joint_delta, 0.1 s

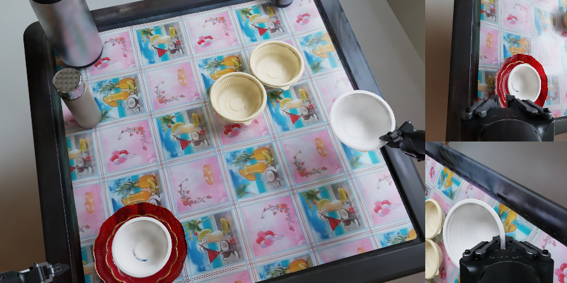R joints -56 -10 -23 109 159 -8 17, 378 -464 112, 47 13 -87, -74 -49 -47, 8. L joints 58 25 23 -129 -124 24 -1, 261 290 165, 22 -41 -89, 2 -91 42, 15. Camera 98 24 1038, 37 -9 -92, -25 -97 0

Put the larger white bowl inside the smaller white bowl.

R500509508534482510522492 L500500500500500500500499
